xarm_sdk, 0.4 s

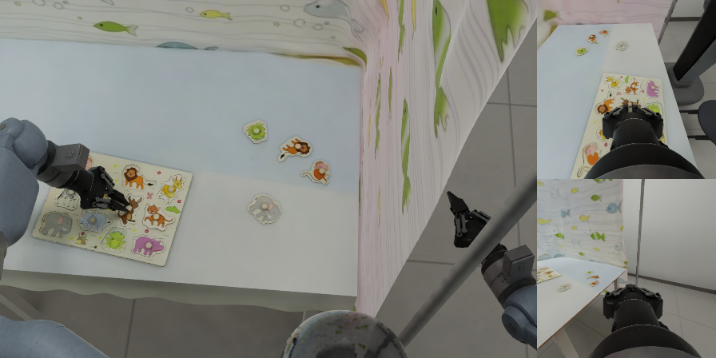R 518 -253 118, 86 40 -31, 42 -91 -1, 0. L 479 411 18, -1 -50 -86, -100 3 0, 11. Camera -64 61 1425, 41 3 -91, 8 -100 0
right.set_servo_cartesian([518.3, -253.1, 117.6, -177.9, -72.0, 22.7])
right.set_gripper_position(0)
left.set_servo_cartesian([479.1, 410.9, 17.9, -179.9, -30.1, -91.8])
left.set_gripper_position(95)

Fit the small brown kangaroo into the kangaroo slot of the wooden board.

right.set_servo_cartesian([518.2, -253.2, 117.5, -177.8, -71.9, 22.6])
left.set_servo_cartesian([478.7, 411.1, 18.6, -180.0, -30.1, -91.7])
left.set_gripper_position(222)
